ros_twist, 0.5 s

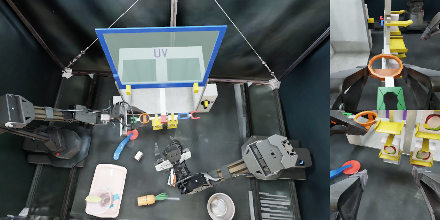R 18 7 152, 85 42 -32, 44 -90 -1, 61. L 116 99 159, 13 -96 -26, -99 -13 -3, 45. Camera -192 -4 1000, 39 2 -92, 6 -100 1

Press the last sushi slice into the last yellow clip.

right_twist: {linear: {x: -0.049, y: 0.052, z: -0.069}, angular: {x: 0.00, y: 0.02, z: 0.41}}
right_gripper: {position: 0.062}
left_twist: {linear: {x: -0.001, y: 0.000, z: 0.000}, angular: {x: 0.00, y: 0.00, z: 0.00}}
left_gripper: {position: 0.000}
